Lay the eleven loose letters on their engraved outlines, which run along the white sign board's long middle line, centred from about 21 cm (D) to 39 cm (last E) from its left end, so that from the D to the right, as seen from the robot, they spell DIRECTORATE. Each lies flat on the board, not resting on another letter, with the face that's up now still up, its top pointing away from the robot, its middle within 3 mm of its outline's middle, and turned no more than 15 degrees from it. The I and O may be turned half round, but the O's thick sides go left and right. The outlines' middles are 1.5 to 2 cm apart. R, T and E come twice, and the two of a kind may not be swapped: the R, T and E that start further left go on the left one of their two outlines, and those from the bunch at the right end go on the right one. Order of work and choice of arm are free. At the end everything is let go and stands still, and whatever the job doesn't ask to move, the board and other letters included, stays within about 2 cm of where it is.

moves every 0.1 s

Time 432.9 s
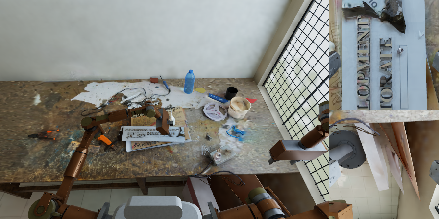C551 R622679322498600498600502497084e687650293 L506743406544590495494497400084e395684382

L489492500500500503500
L489491500500500503500
L489492501
L488492501501500502500
L488493501500500503500
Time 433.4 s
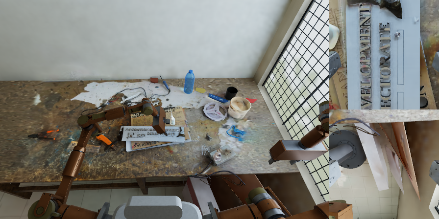C551 R622679322498600498600502497084e687650293 L500739406539592495494497400084e393680383

L492495501
L495497500
L496497500
L496497500
L496498500500500501500
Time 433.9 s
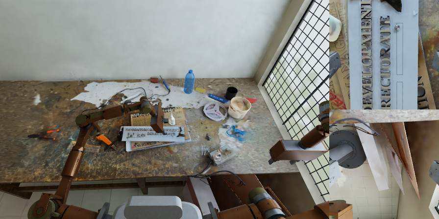C551 R622679322498600498600502497084e687650293 L497737406538592495495496400084e391679383

L497498500
L498498500
L498499500
L498499500
L498499500501500501500
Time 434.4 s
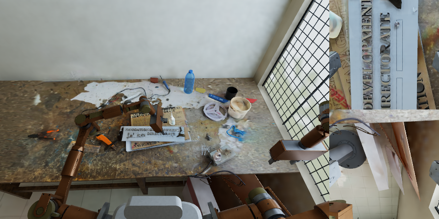C551 R622679322498600498600502497084e687650293 L496736407537593495495497400084e390678383

L498499500
L498498500
L498498500
L498499500
L498499500
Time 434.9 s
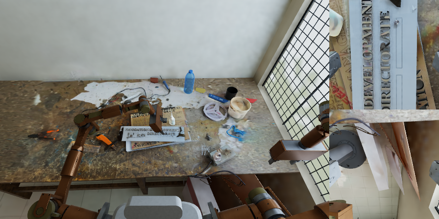C551 R622679322498600498600502497084e687650293 L495736407537593495494497400084e389677383

L498499500
L498499500499500501500
L498499500
L499499501
hold
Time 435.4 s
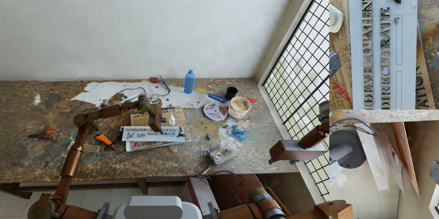C551 R622679322498600498600502497084e687650293 L494735407536593495495496400084e389677383

hold
hold
hold
hold
hold
